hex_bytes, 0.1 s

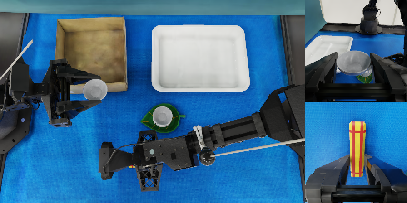R -8 783 49, 0 100 -1, -4 1 100, 20. L -130 588 202, 100 1 10, 10 0 -100, 53. Camera 798, 0 96 28, 100 0 0

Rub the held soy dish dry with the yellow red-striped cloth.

8088027FE800800800FFF800800800800800800D22
